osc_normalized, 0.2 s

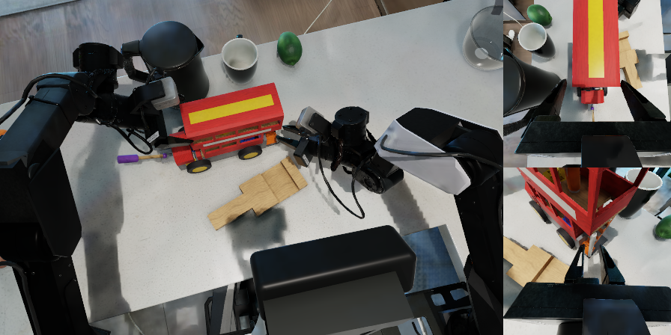R 431 -74 86, 57 66 -48, 76 -66 0, 23. L 460 136 191, 6 -71 -70, -100 -7 -1, 90. Camera 169 52 816, 26 -5 -96, -18 -98 0

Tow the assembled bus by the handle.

[-0.025, -0.024, 0.016, 0.000, 0.000, 0.000, 0.55, -0.004, 0.024, 0.024, -0.002, 0.004, -0.001, -0.80]
